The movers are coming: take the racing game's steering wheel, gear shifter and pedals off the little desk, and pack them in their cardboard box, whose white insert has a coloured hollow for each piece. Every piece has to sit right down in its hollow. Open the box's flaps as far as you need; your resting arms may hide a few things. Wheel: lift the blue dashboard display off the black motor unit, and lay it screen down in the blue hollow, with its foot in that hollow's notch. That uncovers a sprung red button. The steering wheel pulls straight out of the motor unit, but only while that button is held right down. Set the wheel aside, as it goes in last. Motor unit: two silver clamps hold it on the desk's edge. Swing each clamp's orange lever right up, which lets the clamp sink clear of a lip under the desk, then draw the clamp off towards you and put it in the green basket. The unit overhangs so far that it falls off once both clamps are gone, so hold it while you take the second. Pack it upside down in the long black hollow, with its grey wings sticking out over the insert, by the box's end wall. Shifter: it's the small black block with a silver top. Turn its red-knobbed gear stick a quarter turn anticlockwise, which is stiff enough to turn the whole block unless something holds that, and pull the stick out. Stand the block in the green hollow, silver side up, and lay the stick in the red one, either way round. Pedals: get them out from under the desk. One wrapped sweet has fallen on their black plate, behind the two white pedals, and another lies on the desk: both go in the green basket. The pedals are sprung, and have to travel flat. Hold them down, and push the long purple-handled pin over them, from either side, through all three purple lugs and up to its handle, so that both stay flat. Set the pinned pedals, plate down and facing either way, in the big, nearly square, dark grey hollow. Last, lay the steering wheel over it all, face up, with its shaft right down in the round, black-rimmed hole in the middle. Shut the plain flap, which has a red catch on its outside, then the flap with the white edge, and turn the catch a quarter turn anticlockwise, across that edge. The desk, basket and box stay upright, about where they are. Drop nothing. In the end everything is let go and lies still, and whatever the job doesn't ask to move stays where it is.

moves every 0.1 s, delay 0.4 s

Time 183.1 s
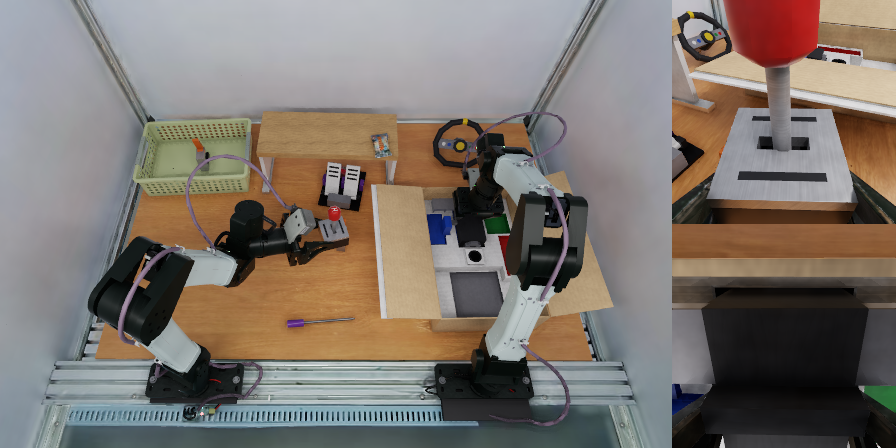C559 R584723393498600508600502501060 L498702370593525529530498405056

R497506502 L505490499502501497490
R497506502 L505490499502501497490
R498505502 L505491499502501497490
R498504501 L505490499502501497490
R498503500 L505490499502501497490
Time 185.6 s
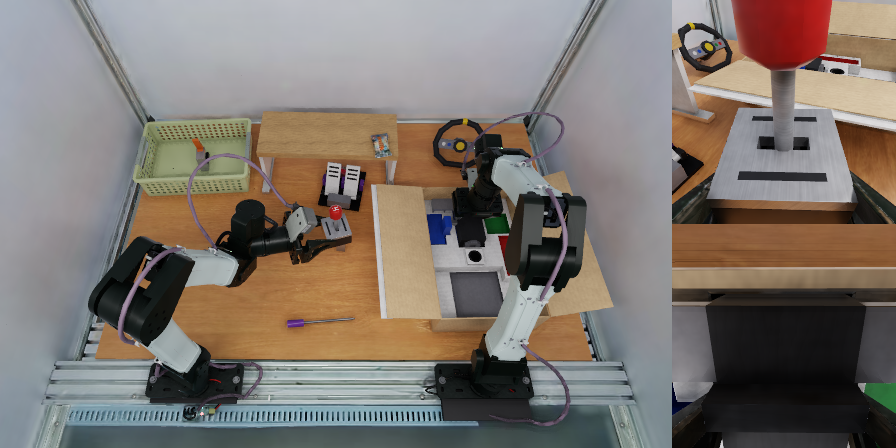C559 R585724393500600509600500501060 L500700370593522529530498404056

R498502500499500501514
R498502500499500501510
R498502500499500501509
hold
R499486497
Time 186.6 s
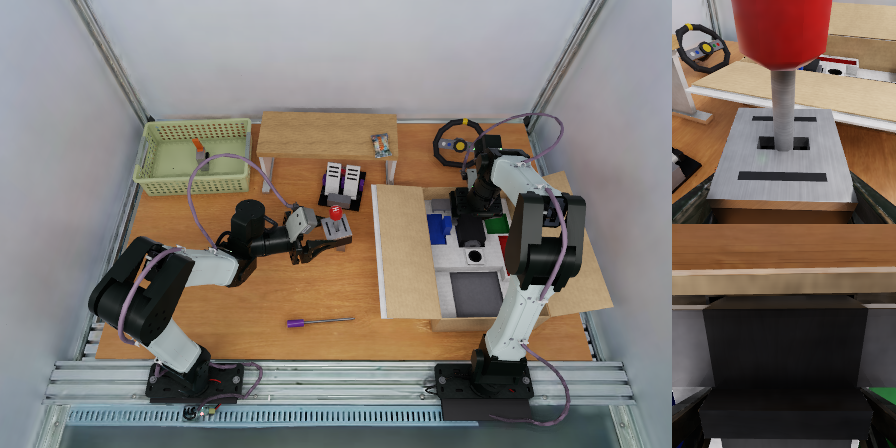C559 R584725393500600509600500499070 L500700369594521528529498404056

R460440479505483502500
R455451480505481503500
R457460483506480503500
R473470489505485502500
R473470489506485502500
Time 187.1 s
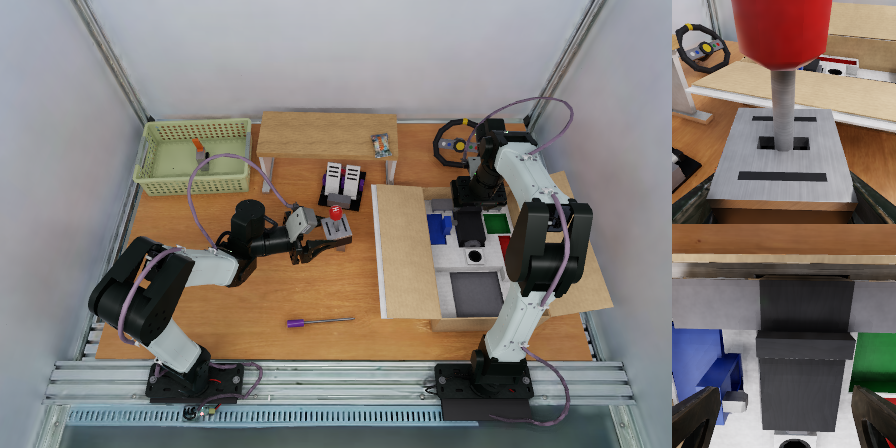C559 R578708390498600509600501506070 L500700369594521528529498404056

R471469488506484502500
R463466486507482502500
R470469488506485502500
R471468489507485503500
R471466490507484503500
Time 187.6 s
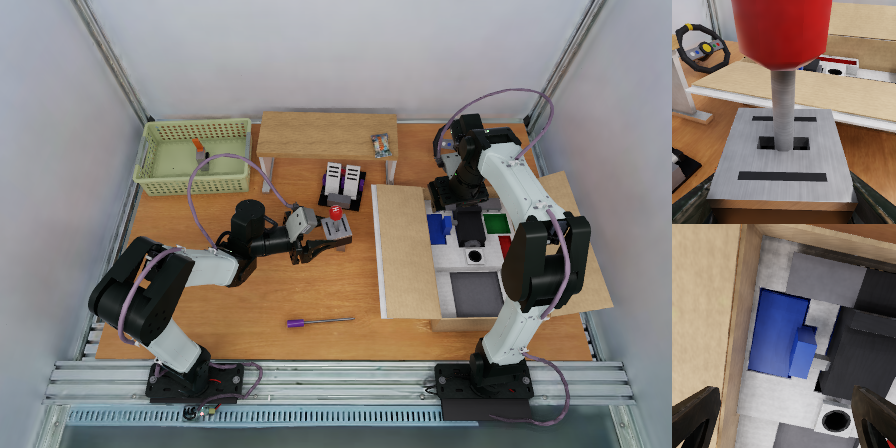C559 R565701386494599511597504524070 L500700369594521528529498404056

R464462489509482503500
R470464491508484503500
R470464490508485504500
R471464490508485504500
R464462488509482504500
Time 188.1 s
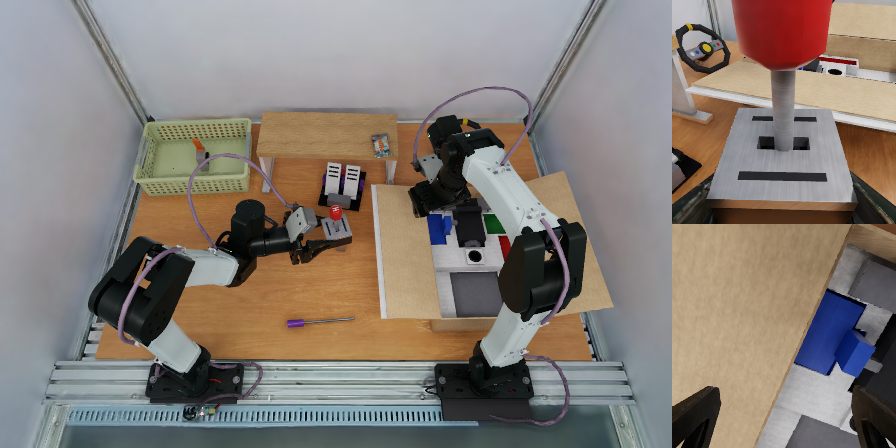C559 R551697382490599511591505541070 L500700369594521528529498404056

R470465490508484504500
R470465490508484504482
R471465490508485504482
R464462488508482504488
R471468489507485504500
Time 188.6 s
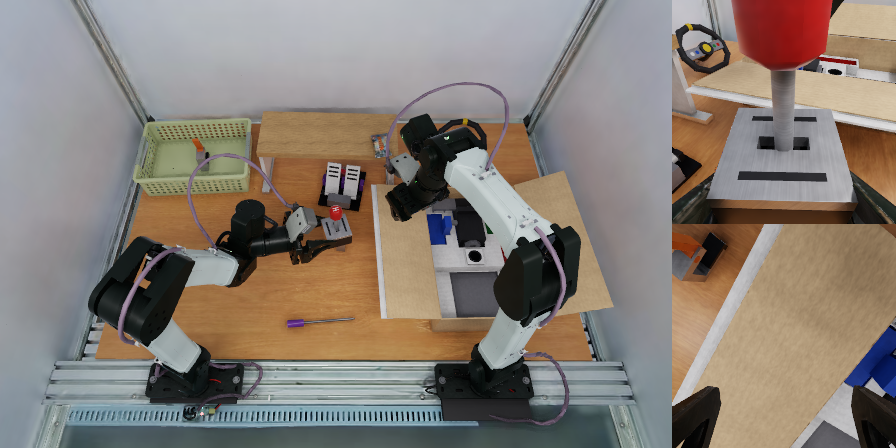C559 R537691378484598513582505558070 L500700369594521528529498404056

R472471490506485503500
R472476490505484502500
R466473489506482502500
R470476490505484502500
R476479491504487502500
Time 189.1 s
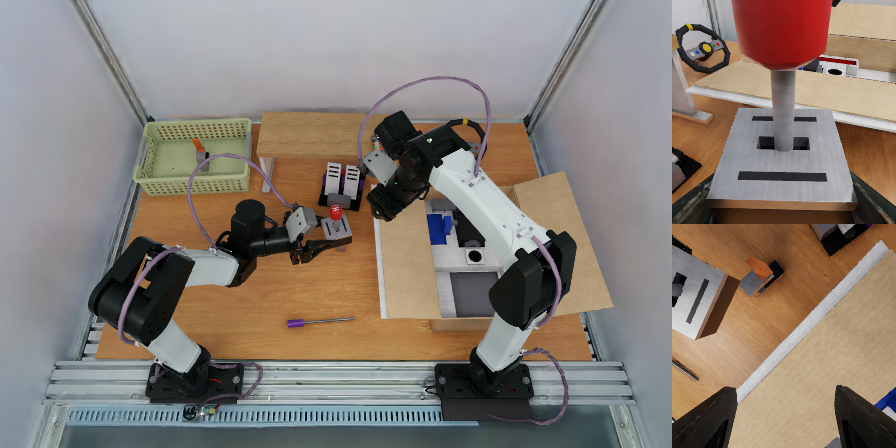C559 R526684375478596516571505570053 L500700369594521528529498404056

R482481493503489502500
R483481494504489502500
R483482494504489502500
R486483494504490502500
R489484496503492502500
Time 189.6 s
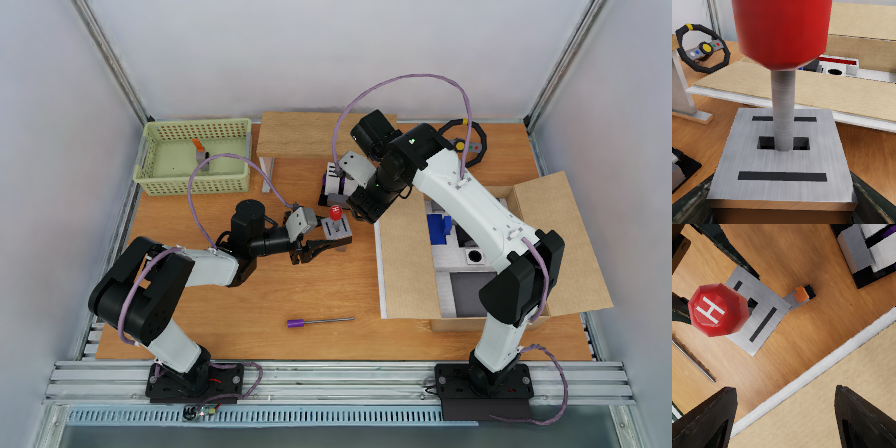C559 R515679372474595516560503580053 L500700369594521528529498404056

R490485496503493502500
R491485497503493502500
R490485496503493502500
R490485496503493502500
R493486497503494502500
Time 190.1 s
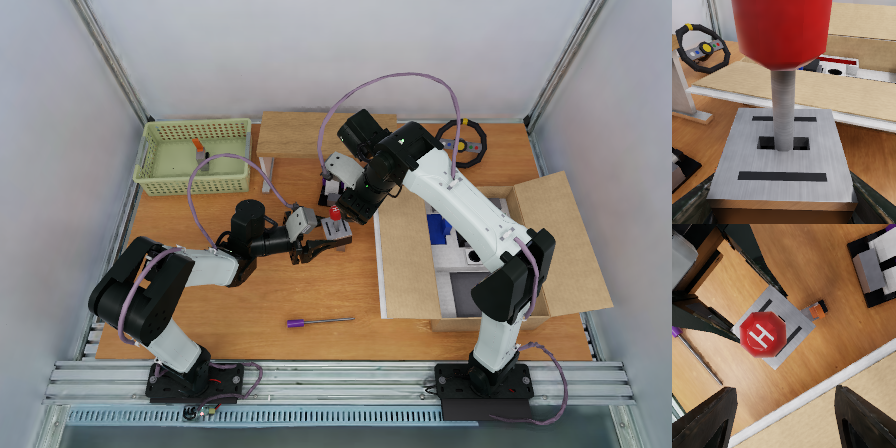C559 R509676370471595515554502584053 L500700369594521528529498404056

R496487498503495502500
R499488498503496501500
R499488499503496501500
R499488499503496501500
R499488500503496502500
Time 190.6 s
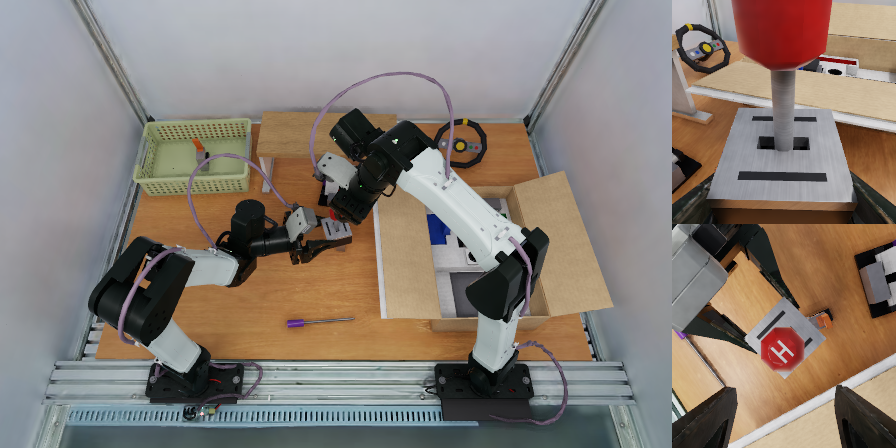C559 R507675369470594515550502586053 L500700369594521528529498404056

R499488500503496502500
R499488500503496502500
R499488500503497502500
R499488500503497502500
R499488500503497502500
R499488500503497502500
R499488500503497502500
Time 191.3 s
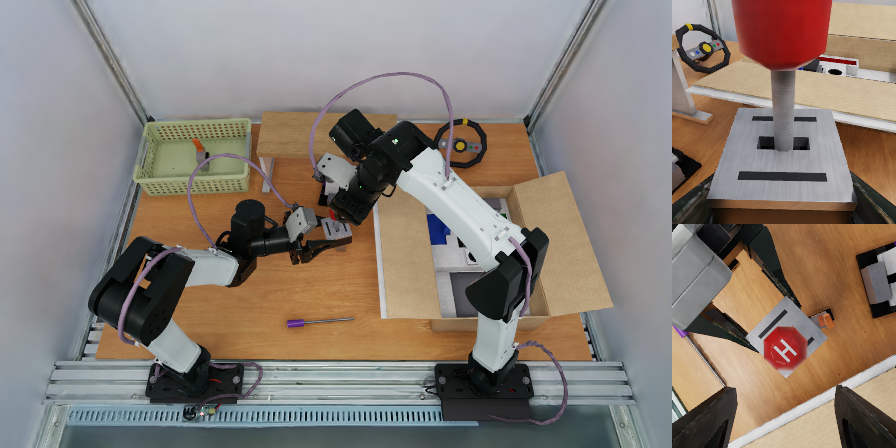C559 R507675369470594515550502587053 L500700369594521528529498404056

R494495503502498501500
R490503505501499501500
R490506505
R490513505
R491513506
R491513506
R493512504
R493510504
R493509504
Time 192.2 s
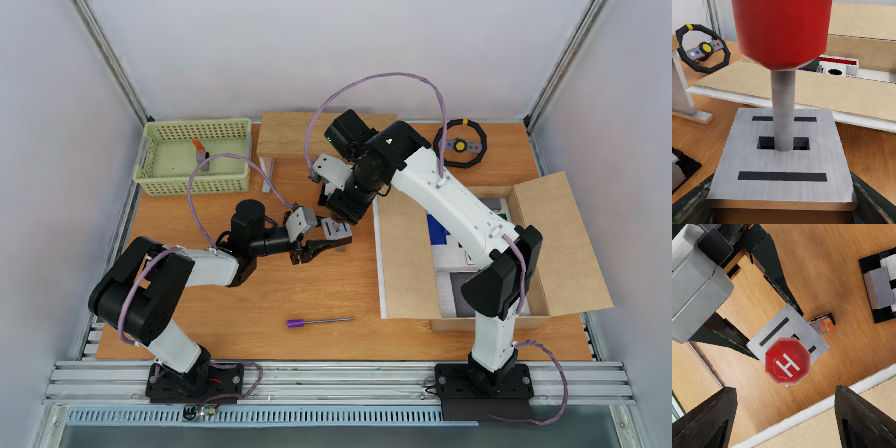C559 R504677370470594515548502587053 L500700369594521528529498404056

R494511504
R494511504
R494512504
R495509504
R496507504
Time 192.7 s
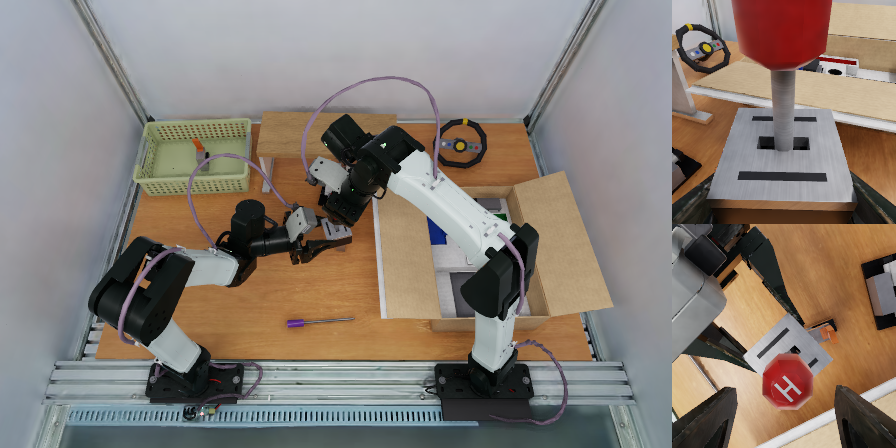C559 R503680370470594514548502588053 L500700369594521528529498404056

R497504503
R497504503
R498504502
R498504502
R498504502
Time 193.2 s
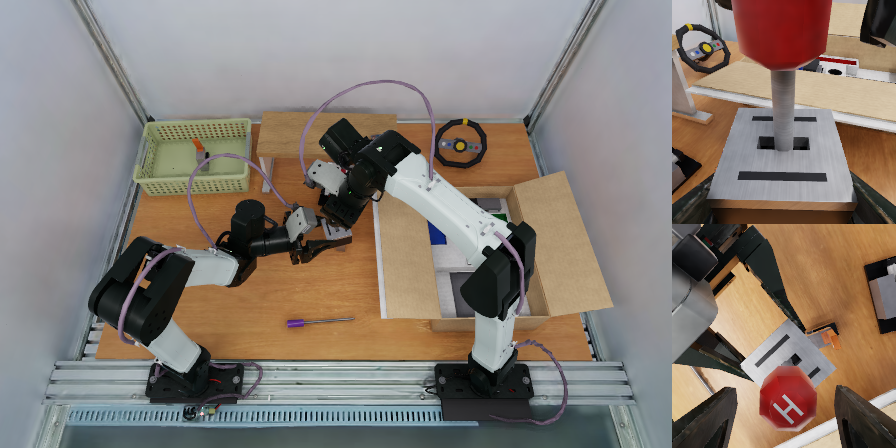C559 R502682371470594515548502588053 L500700369594521528529498404056

R498504502
R498504502
R498504502
R498504502
R498504502
R499504501
R499504501
R499504501
R499504501500501500460
R499504501500501500460
R499504501500501500472
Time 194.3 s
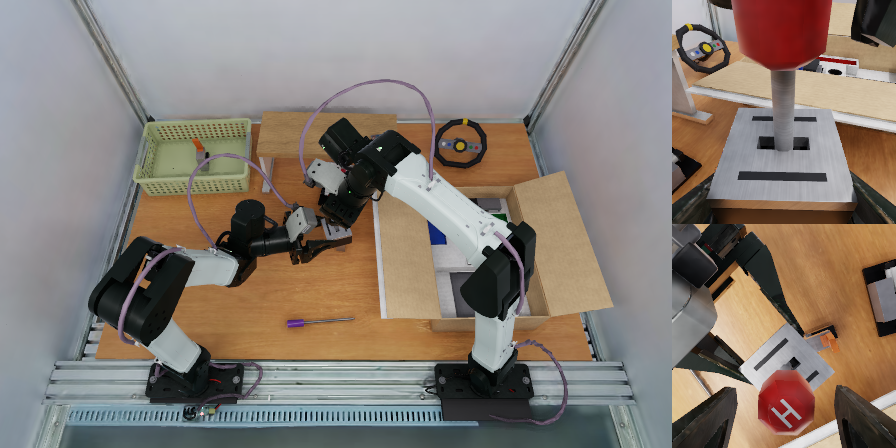C559 R502682371469594515548501588053 L500700369594521528529498404056

R499503501500501500486
R499503501499501500486
R500503501499501500486
R500503501
R500503500
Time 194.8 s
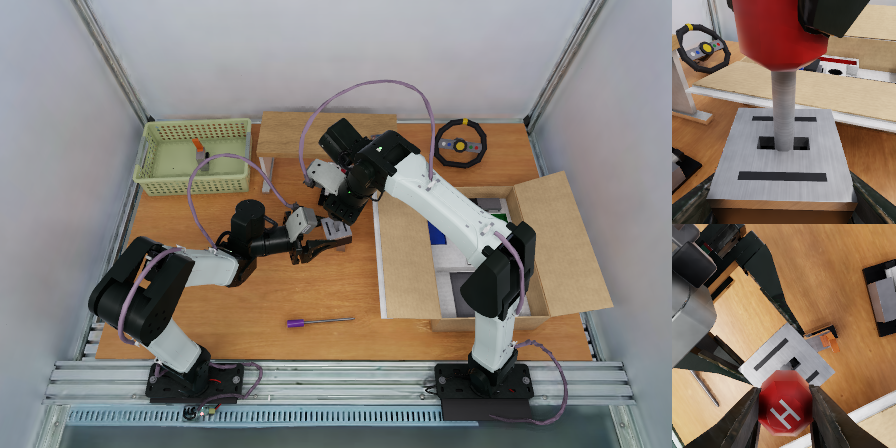C559 R502682371469594515548501588025 L500700369593522528529498404056

R500503501
R500503500
R500503501
R500503500
R500503500
R500503501
R500503501
R500503501
R500503501
R500503500
R500503500
R500503501 L500500499500500500528
R500503500 L500500499500500500528
R500503500 L500501499500500500524
R499498501 L500507499
R499494501 L500512499496500503500
R499493501 L499513499495500503500
R499493501 L485511494495500503500
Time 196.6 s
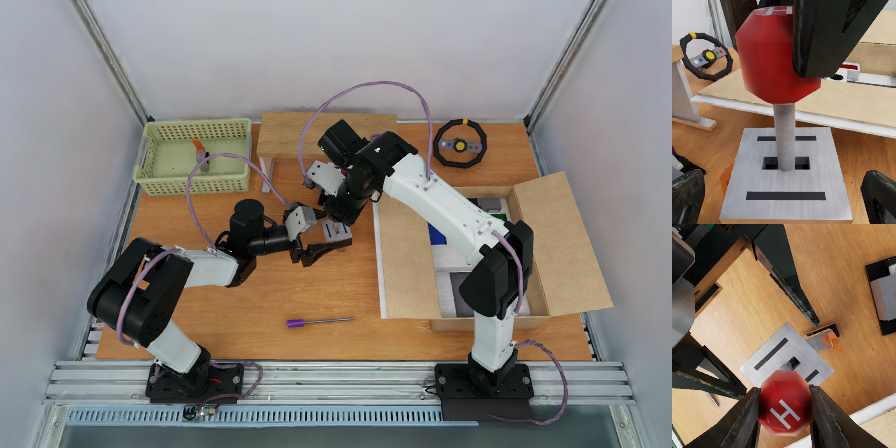C559 R502685371471595513548502588025 L500697370594518529529502404083

R499493501 L471508490495500503500
R499493501 L471508488494500503500
R499493501 L467514489491499505500
R499493501 L469520489488500507500
R499493501 L479526504483496509500
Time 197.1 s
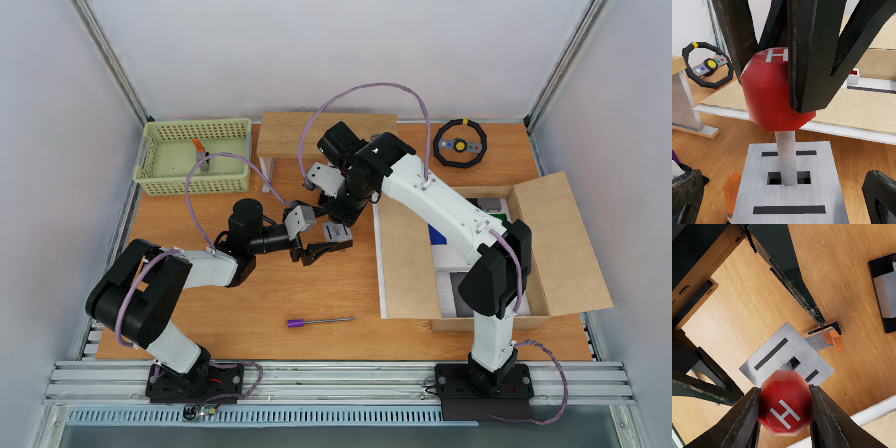C559 R502685371471595513548502588025 L498694370594516529529504404083

R499493501 L489526519481492510500
R499493501 L503525531479490510500
R509491503502506501490 L507523541479487511500
R519488505503511501490 L508527544477484511500
R529486506503516500490 L507531544475482512500
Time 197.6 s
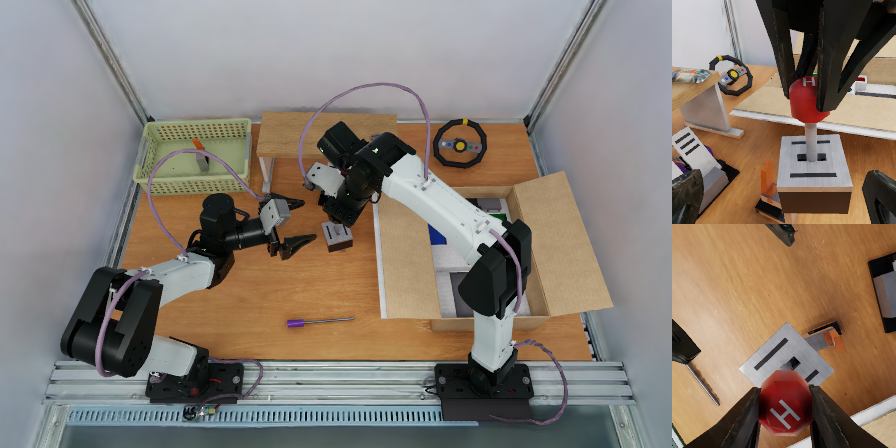C559 R502685371471595513548503587025 L488688372593516534534505406083

R527486505504513500490 L503534530477485510500
R532482509505516499490 L501535531478484511500
R536484510505518498490 L501535533478483512500
R539487510505520497490 L504532538478482512500
R545487509504522497490 L505530541478480513500
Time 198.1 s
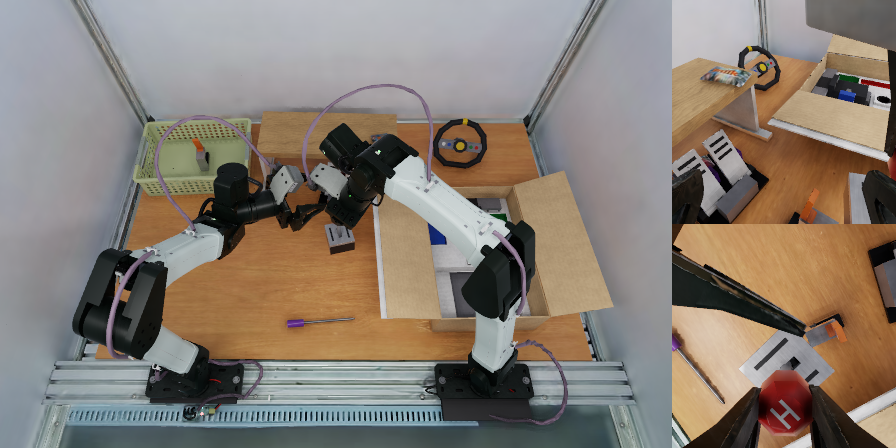C559 R505685370472595514555504583025 L493683388586524544546499411083

R549486509505524496490 L504533540477477514500
R544486508504521497490 L501536533478479513500
R548488508504523496490 L500537533478477515493
R552489507503525495490 L498537533478475516493
R544493505502521495490 L496537526481479515494
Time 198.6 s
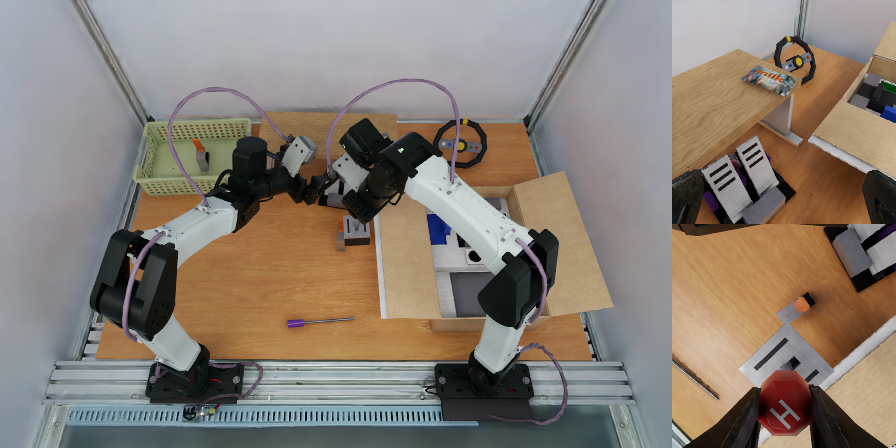C559 R515681373476595522571501570025 L497680403576534555561493421083

R548492505503523494490 L495536524482478515500
R551492504503524494490 L492538522481476517500
R544494503502520494490 L492537518483479515500
R550493504503522494490 L492534516484478517500
R552494504503524494490 L489536513484475518500
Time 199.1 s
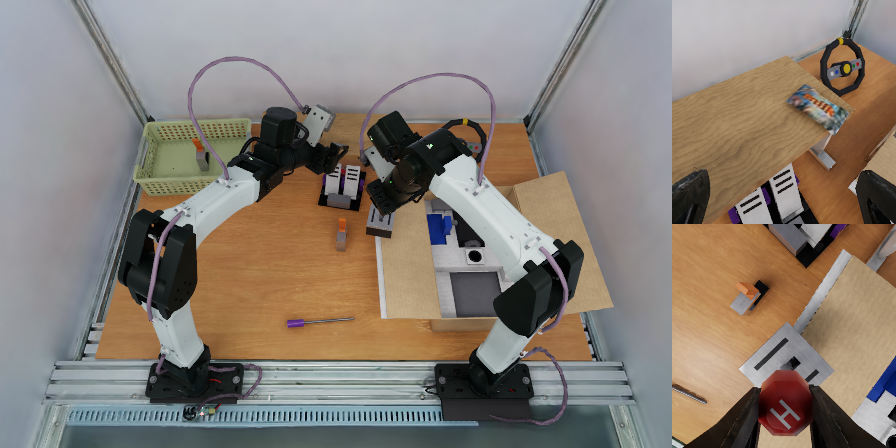C559 R528678376484594530586499551025 L501678416560545566576491436076

R544496502502520494490 L489535511486479517500
R549495503503522494490 L488538503487485514500
R551496503503524493490 L484545495487490512500
R544497501502520494490 L484542495488493511500
R549497503503523493490 L487537497490494509500
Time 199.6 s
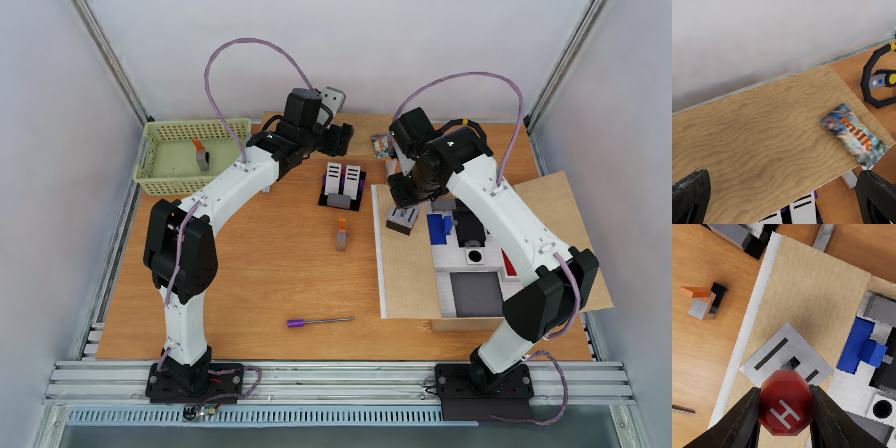C559 R541677378494594533596496528025 L504674427540553574589495455076

R552498502503524493490 L489536497490495509500
R544498500502520493490 L490535498491496508500
R550498502503522492490 L491534498491496508500
R551498502503523492490 L491533498492496507500
R544499500502520493490 L492533498492497507500
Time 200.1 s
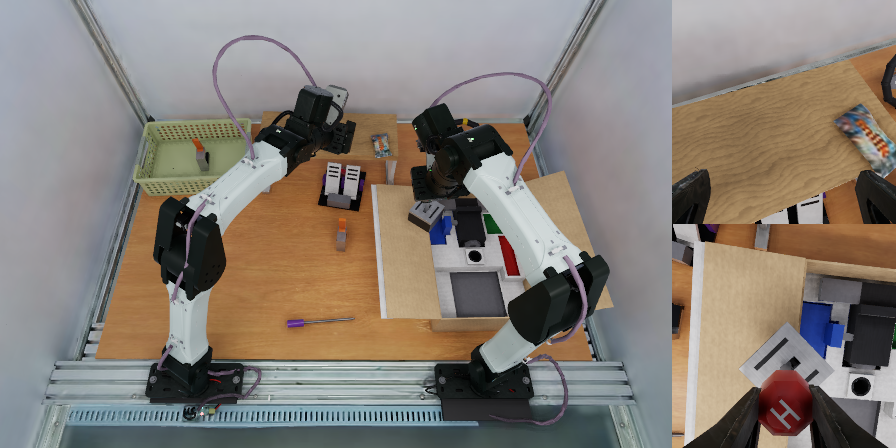C559 R553677380503594534600495506025 L503676426534558574592497460076

R550500501503522492490 L491534498492497507500
R552500502503524492490 L491533498492497508500
R544500501502520492490 L492533498492497508500
R549500503503522492490 L492533497492497507500
R550503503503523491490 L492534498492497507500
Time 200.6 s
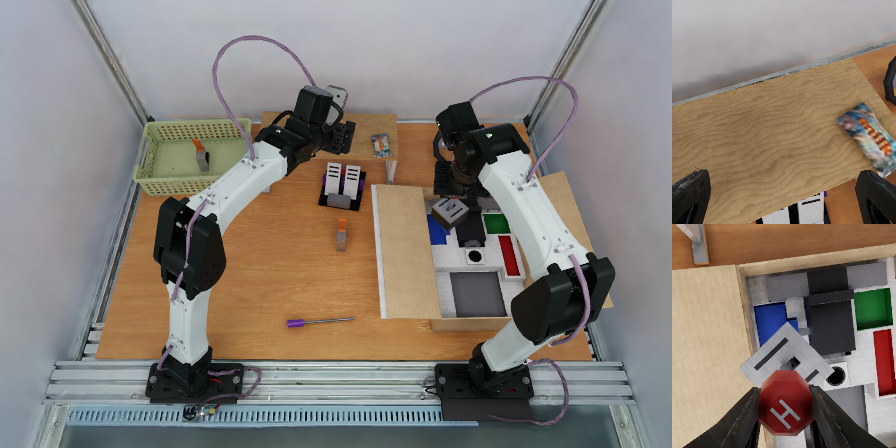C559 R566679382514594533598492482025 L502677426534558574592497461076

R543503503502520492490 L492534498492497508500
R549506504502522491490 L492534498492497508500
R549507505501523491490 L492533498492497507500
R543508505500520492490 L491533498492497507500
R542512506499519491490 L492533498492497508500
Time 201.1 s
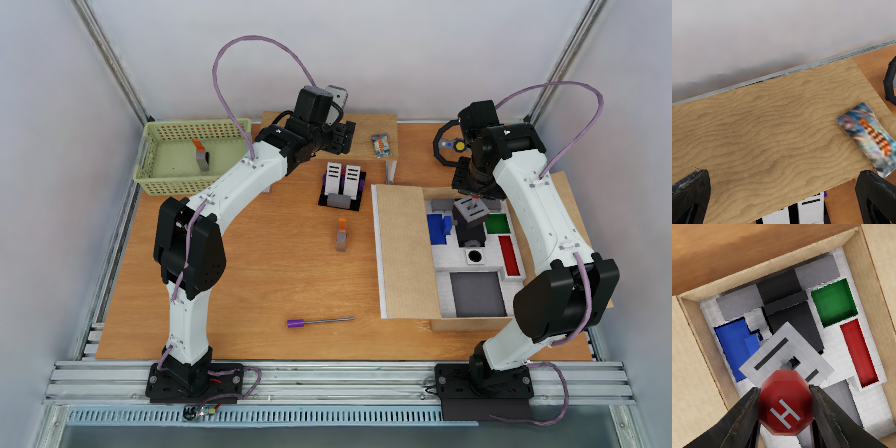C559 R579680383523593530591491459025 L502677426534558574592497461076

R537511506499516491490 L492534497492497508500
R535509507499514491490 L492534497492497507500
R531507505499512491490 L491534498492497507500
R526507505498508491490 L491534498492497508500
R521505505498506491490 L492533498492497508500
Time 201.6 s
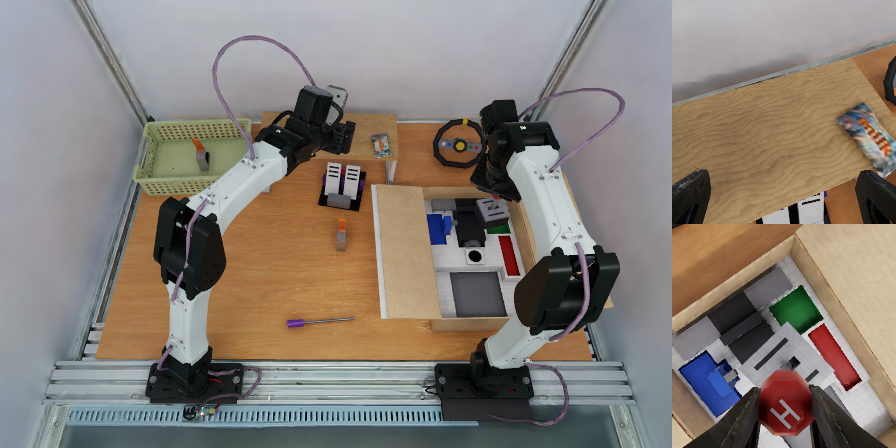C559 R590683385530592524580489441025 L502677426534558574592497461076

R519505505497504491490 L492534497492497507500
R519505505497504491490 L492534498492497508500
R520504505497504491490 L492534498492497508500
R520502506498504491490 L492533498492497508500
R520501506498504491490 L492533498492497507500
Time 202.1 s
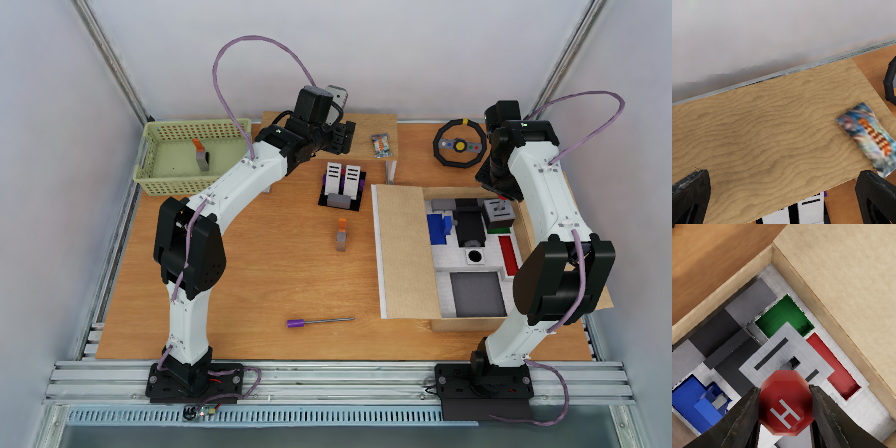C559 R594687387533592520576487436025 L502677426534558574592497461076

R519498505499503492490 L491534498492497508500
R518495503500503492490 L491533498492497508500
R518492502500503492490 L492533498492497507500
R517491502500503492490 L492533498492497507500
R517491501500503492490 L492533498492497507500
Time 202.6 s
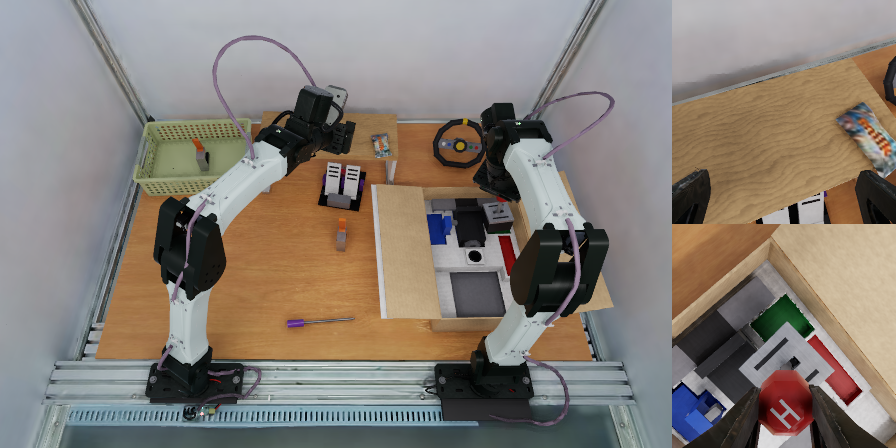C559 R594692388534593515575483436025 L502677426534558574592497461076

R517492501500503492490 L492533498492497508500
R517493500499503492490 L492533497492497508500
R517493500499503492490 L493532497492497507500
R517493500499503492490 L493527497493497506500
R517493499499503492490 L493525498494497506500
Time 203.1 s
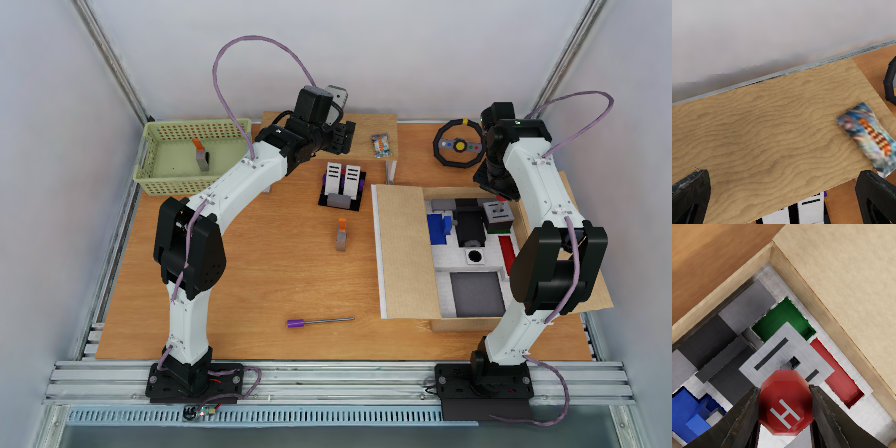C559 R595691389534593516575484436025 L502677426533558574592497461076

R517492499500503492490 L493524498494498506500
R515493498499502493490 L493525498494498506500
R513494498499502493490 L494524497493498505500
R512494498499502494490 L494525497493498505500
R512494498499502494490 L494524497494498505500
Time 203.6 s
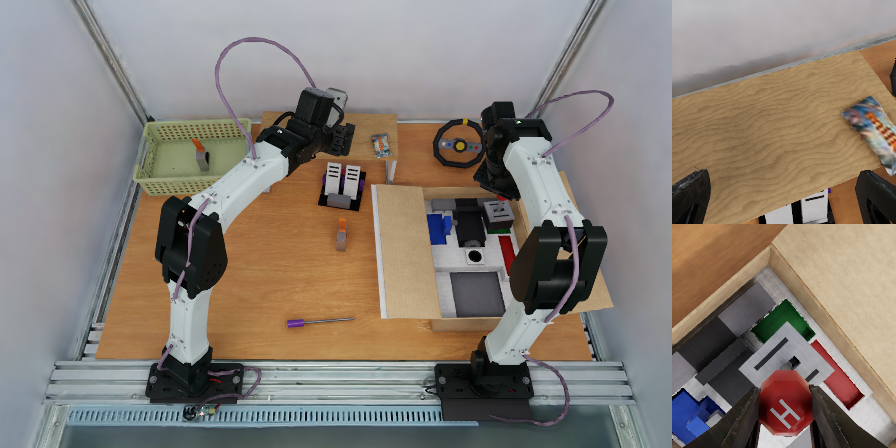C559 R596691389535592516574483435025 L502679426532560574592498462076

R512494498499502494490 L495524498494498505500
R512495498499502494490 L495524497494498505500
R512495498499502494490 L494524498494498505500
R512495498499502494490 L494524498494498505500
R512495498499502494490 L494524498494498505500
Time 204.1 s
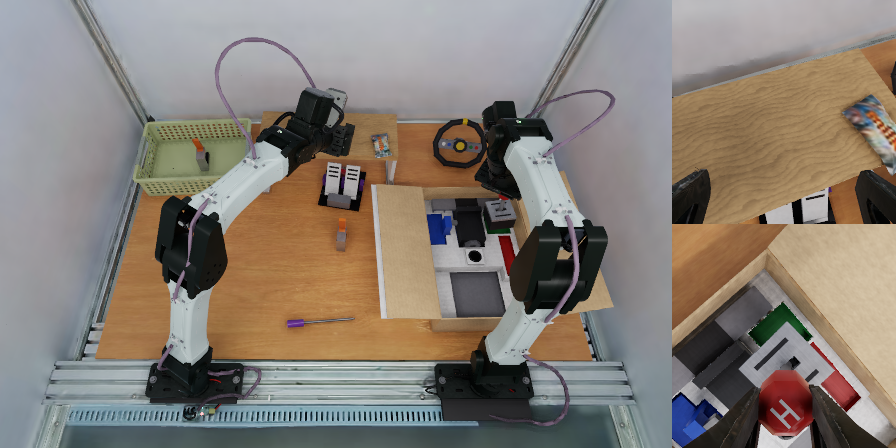C559 R596691389536592516574483435026 L502679426532560573592498462076

R512495498499502494490 L495524497494498505500
R511495498499501494490 L495524498494498505500
R508497497499501496490 L495522498494498505500
R504499497498500497490 L495519498495498505500
R502500497 L495516498496498504500
R501500497 L495514498496498503500
R500500498 L495513499496498503500
R500500498 L495513498496498503500
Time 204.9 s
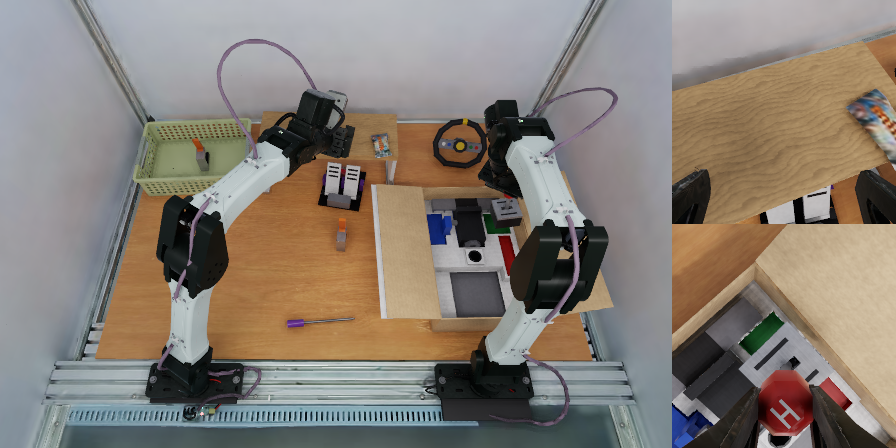C559 R599690389540590516572480434026 L501681426531562572593498462076

R500500498 L496513498497499503500
R500500498 L496513498497499503500
R500500497 L496513499497499503500
R500500498 L496513498497499503500
L497513498497499503500
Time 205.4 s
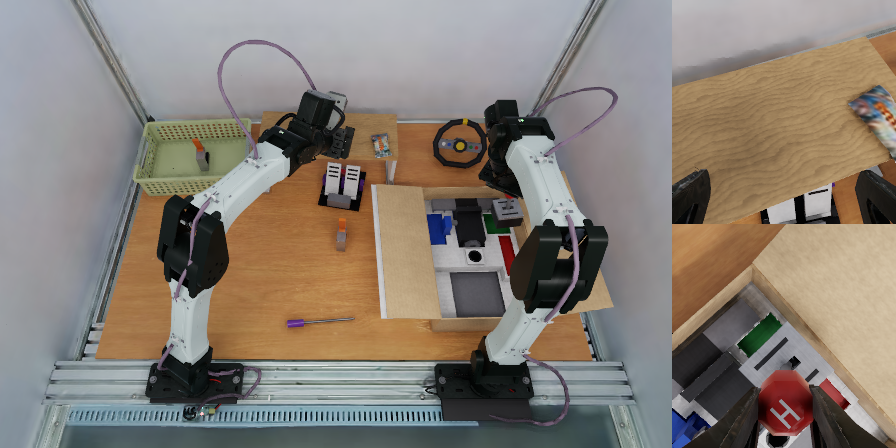C559 R599690389541590516572479434026 L501682425530563572593498462076

L497513498497499503500
L496513498497499503500
L496513499497499503500
R500506502 L496513499497499503500
R500512505499500499490 L496513498497499503500
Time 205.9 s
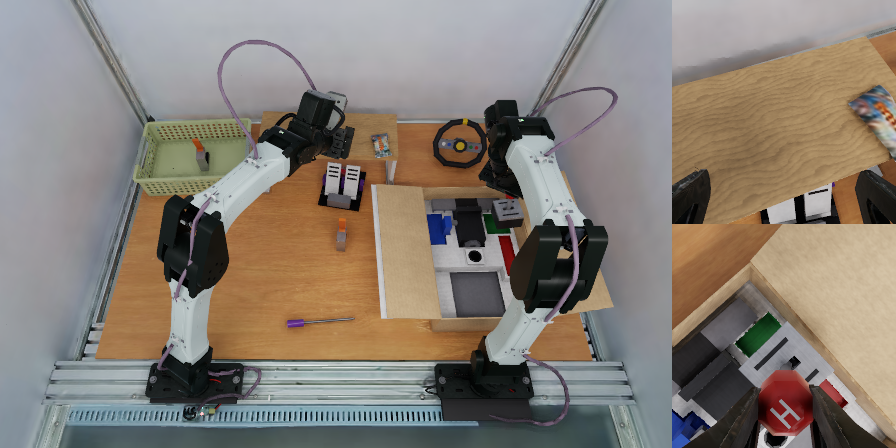C559 R599690389541590515572478434026 L501682425530563572593498462076

R500512505 L497513498497499503500
R500515507 L497513498497499503500
R500515508500500499490 L496513498497499503500
R499515508 L496513499497499503500
R499514506 L496513499497499503500
R499514505 L497513498497499503500
R500513504499500500490 L497513498497499503500
R500515504 L497513498497499503500
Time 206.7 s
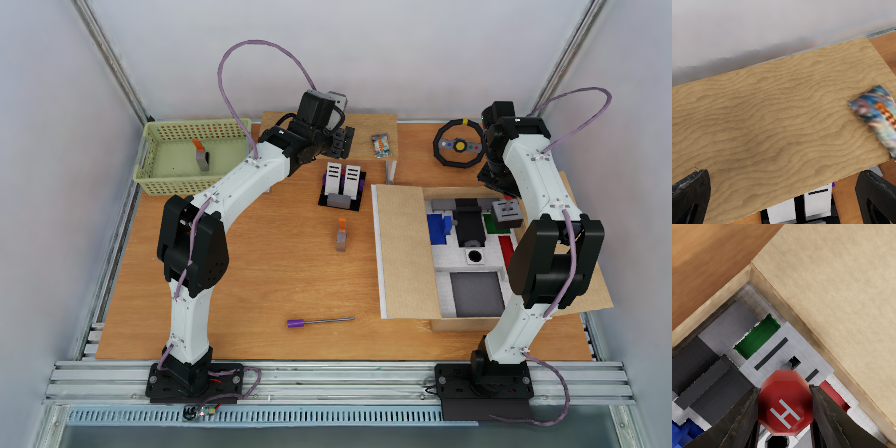C559 R599693391542590513571476434026 L501682425530563572593498462076

R499517504 L496513499497499503500
R499515504499500499490 L496513499497499503500
R499511503 L496513499497499503500
R499509501 L497513498497499503500
R499508500 L497512498497499503500
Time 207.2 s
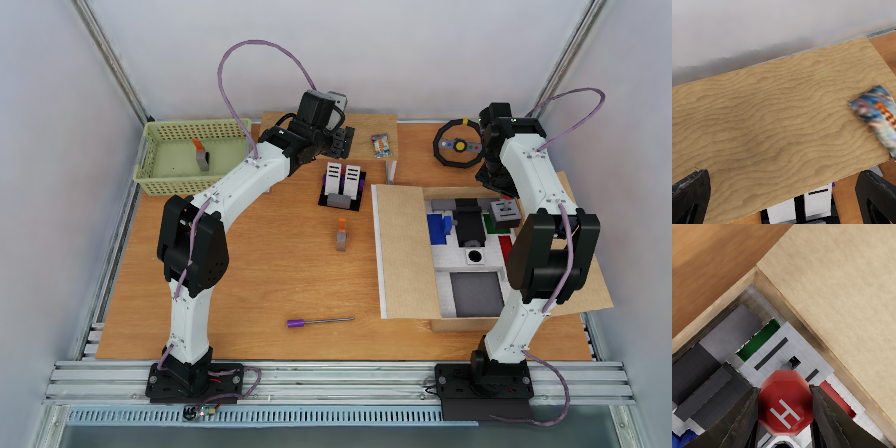C559 R600696392542590512571475434026 L501682425530563572593498462076

R499507500 L497512498497499503500
R499507500 L497511498497499503500
R499507499 L497510498497499503500
R499507499 L497510499497499502500
R499507499 L497508499498499502500
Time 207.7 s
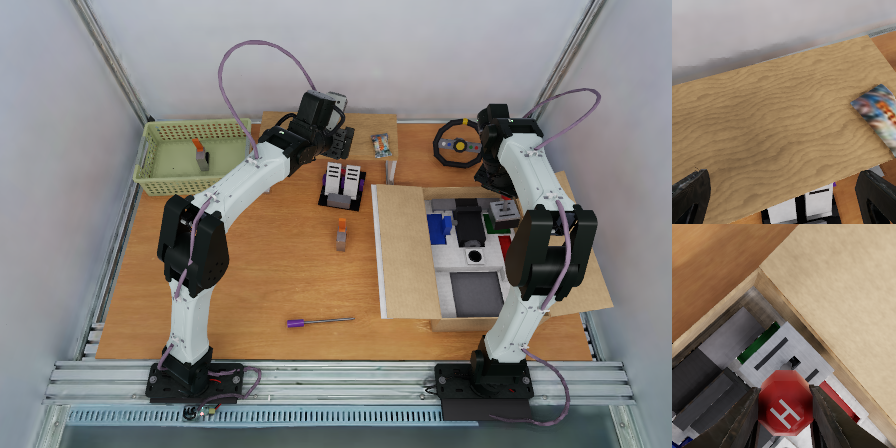C559 R600697393543589512571474434026 L501682425530563572593499463076

R500507499 L498507499
R500507499 L498507499
R500507499 L498506499
R499506499 L498506499
R499506498 L498506499
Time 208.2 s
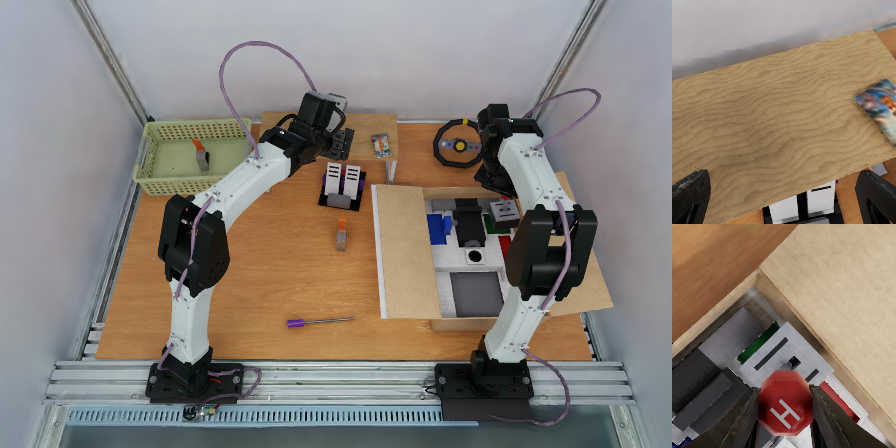C559 R600697393543589512571474434026 L501683425529564571593499463076

R499506498 L498506499
R500506498 L498506499
R500506498 L498506499
R500506498 L499506499
R499506498 L499506499
R499506498 L499505499
R499505498 L499504499
